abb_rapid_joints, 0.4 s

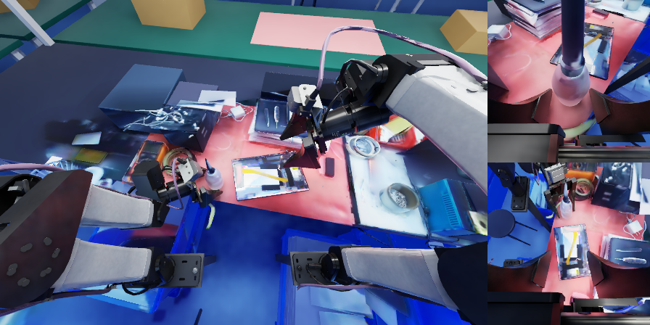R joints 1 88 78 -78 -58 -88, 267 -101 196, 0 85 -53, 100 -1 0, 77. L joints 5 94 9 50 63 29, 254 106 21, 45 -86 -26, -88 -47 3, 81. Camera 44 5 542, 48 0 -88, -2 -100 -1
T_ROB_R: MoveAbsJ [0.8,88.3,77.6,-77.6,-58.1,-87.9], vmax, fine, tool0;
T_ROB_R: g_MoveTo 77.3;
T_ROB_L: MoveAbsJ [4.7,93.6,9.5,50.5,62.6,28.8], vmax, fine, tool0;
T_ROB_L: g_MoveTo 81.2;

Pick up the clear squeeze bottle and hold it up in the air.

T_ROB_R: g_MoveTo 78.3;
T_ROB_L: MoveAbsJ [4.6,93.7,9.4,51.4,62.3,28.3], vmax, fine, tool0;
T_ROB_L: g_MoveTo 12.3;
